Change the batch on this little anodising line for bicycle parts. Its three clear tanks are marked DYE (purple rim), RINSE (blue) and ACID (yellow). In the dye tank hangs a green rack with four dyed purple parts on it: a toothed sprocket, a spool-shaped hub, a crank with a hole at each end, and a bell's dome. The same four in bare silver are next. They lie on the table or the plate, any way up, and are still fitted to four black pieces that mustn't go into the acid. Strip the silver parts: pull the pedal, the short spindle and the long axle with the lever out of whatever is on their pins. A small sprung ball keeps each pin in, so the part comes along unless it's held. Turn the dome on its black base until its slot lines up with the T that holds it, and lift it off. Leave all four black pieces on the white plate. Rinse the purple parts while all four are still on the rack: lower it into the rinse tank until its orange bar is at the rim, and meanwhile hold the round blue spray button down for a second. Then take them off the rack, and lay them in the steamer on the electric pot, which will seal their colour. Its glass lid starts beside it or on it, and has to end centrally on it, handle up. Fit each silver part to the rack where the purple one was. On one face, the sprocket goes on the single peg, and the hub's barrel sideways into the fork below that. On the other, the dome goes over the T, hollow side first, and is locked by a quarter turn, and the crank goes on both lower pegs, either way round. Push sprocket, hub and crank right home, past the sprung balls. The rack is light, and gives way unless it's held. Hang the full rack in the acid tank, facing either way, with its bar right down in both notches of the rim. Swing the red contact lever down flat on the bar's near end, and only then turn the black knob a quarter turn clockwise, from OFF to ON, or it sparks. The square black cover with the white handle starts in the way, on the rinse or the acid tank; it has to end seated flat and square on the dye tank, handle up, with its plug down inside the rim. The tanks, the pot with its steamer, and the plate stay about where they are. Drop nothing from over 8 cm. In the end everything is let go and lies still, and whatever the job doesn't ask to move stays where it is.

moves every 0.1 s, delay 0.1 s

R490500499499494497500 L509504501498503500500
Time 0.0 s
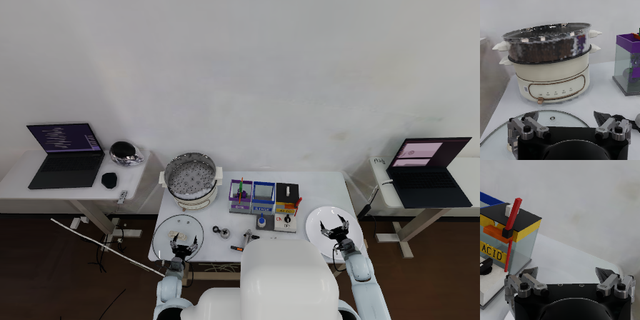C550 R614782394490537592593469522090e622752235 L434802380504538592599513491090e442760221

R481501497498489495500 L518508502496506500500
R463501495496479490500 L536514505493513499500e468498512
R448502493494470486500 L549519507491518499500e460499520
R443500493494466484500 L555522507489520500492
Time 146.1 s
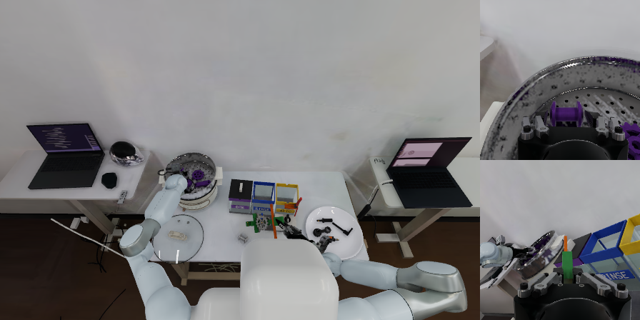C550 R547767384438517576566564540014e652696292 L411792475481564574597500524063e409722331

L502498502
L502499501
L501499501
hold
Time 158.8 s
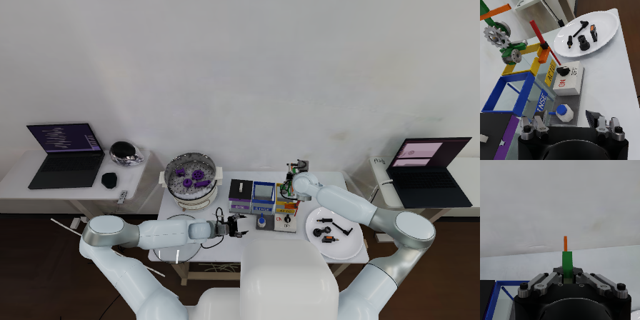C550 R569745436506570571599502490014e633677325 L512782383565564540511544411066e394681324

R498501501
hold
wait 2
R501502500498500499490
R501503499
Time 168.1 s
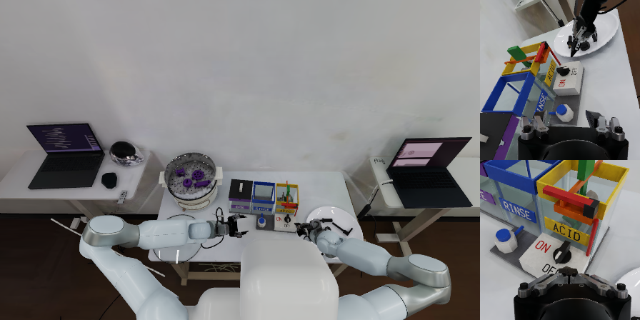C550 R576808398471571564591500542000e650703299 L512782383565564540511544411066e394681324

hold
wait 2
R499502504
R497506507
R493512512
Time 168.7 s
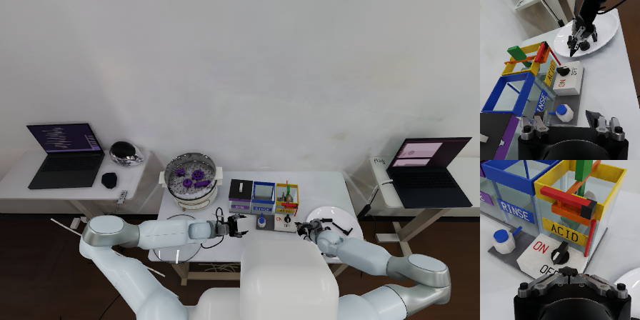C550 R576809399471571564591500541000e649703300 L512782383565564540511544411066e394681324

R490516515
R489512511
R488507506
R489503502
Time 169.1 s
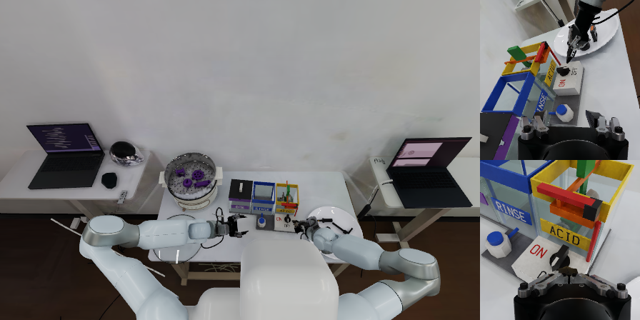C550 R574813404471571564591500541000e647706305 L512782383565564540511544411066e394681324

R489501500
R489501499
R488501498
R488500498
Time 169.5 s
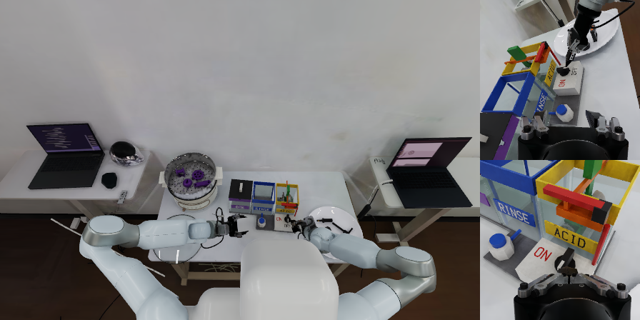C550 R571813405471571564591500541000e645707307 L512782383565564540511544411066e394681324

R487500499
R486499501
R487499503
R490499506
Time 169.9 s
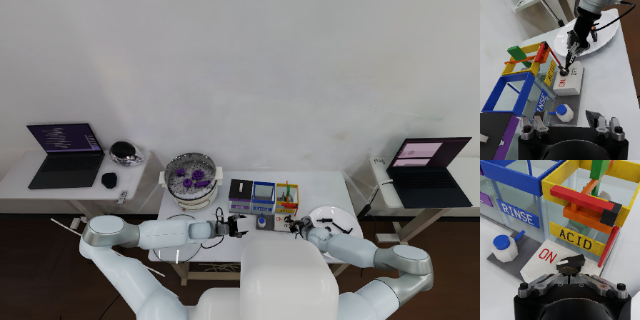C550 R568814405471571564591500541000e644708309 L512782383565564540511544411066e394681324

R492499508e496507504
R495499507e497506502
R496499505
R498499504
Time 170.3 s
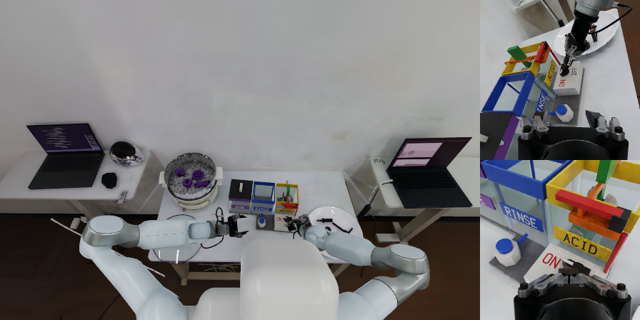C550 R566814406471571564591500542000e643709310 L512782383565564540511544411066e394681324

R499498504
R499497504
R499497504
R499497504
R499497504
R500497504
R500497504
R500497500 L489503500499501501500
R499496497 L479506501498502502500
R503485486 L456511505496503504500
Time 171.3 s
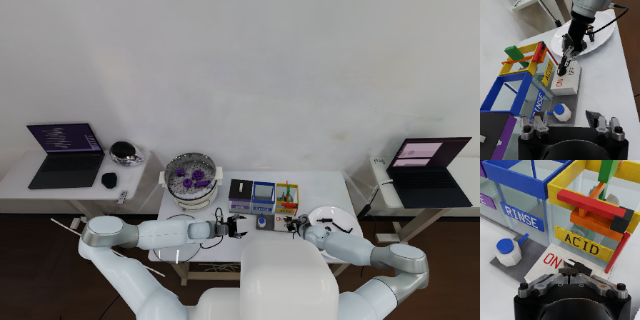C550 R565814406471571563591500542000e643709310 L512782382566565538509544410066e394681324

R507475475 L441514506494504506500
R514465467500500500534 L430516509493504507496e481502472
R518459463501500500534 L431515509493505507500e484505475
R517467470500501500540 L431515511494504507495
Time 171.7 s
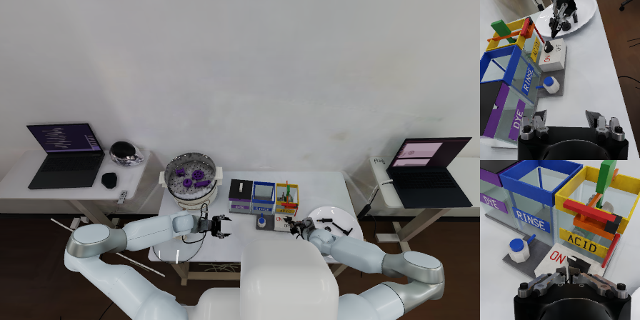C550 R567803397470570564591500542016e649704300 L489789382563574525498534406064e387679315

R514478477500501500525 L432515509494504507500
R507489488500501500514 L430516508493504507500
R503497494499500500505 L429517508493504507500e497507497
R500501497 L429517508494505508500e499510501
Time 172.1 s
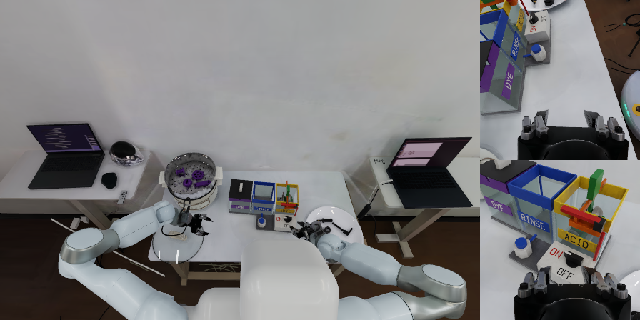C550 R572795390471570565591500541049e653699290 L463795384557581512487523404061e385680311

L431516507493504507500
L430517507493504507494
L430517507493504508494
L429519505493505508494
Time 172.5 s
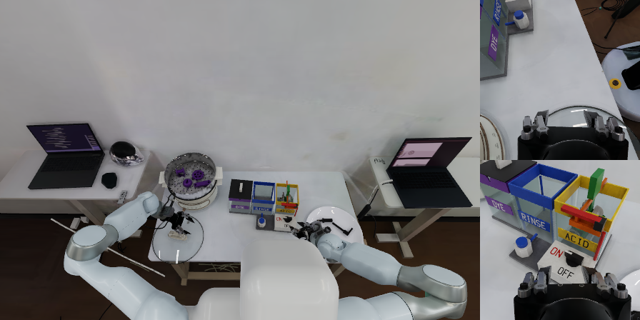C550 R572795390471570565591500541050e653699289 L437801385549587499477512404058e387683314

L431518505493505507500e511524519
L445515504494503506500e508524513
L462510505497500504500
L483504504
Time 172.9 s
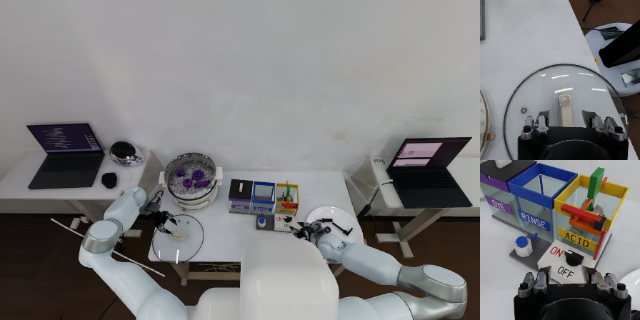C550 R572795390471571565591500541050e653699289 L414807386541590488469501405054e391690321

L492502502
hold
hold
hold
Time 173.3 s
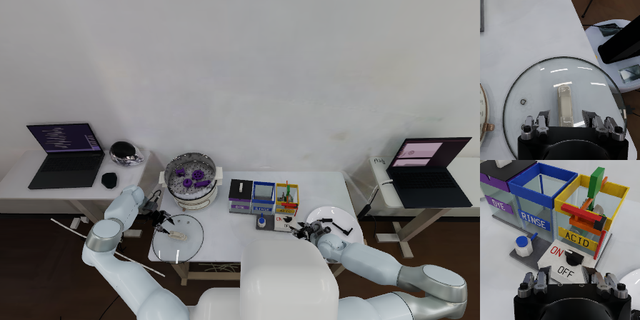C550 R572795390471571564591500541050e653699289 L411808387540591487470500405054e392691322

hold
L502505499500497500500
L504511498500493501500
L508521494499492501500
L511528492499494500500
L510525492499497500500
